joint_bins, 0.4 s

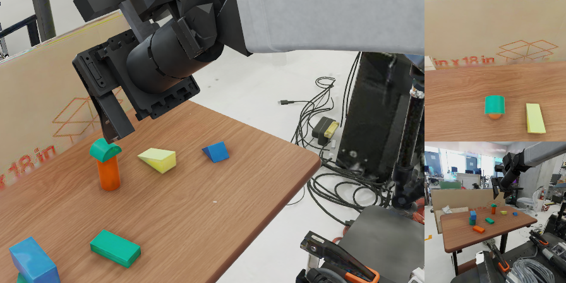R joints -1 125 109 -25 1 1, 579 -17 144, 75 -4 -66, -5 -100 1, 73. Camera 162 346 526, 50 -62 -60, -78 -62 0

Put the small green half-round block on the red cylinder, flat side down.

128 128 128 128 128 128 254
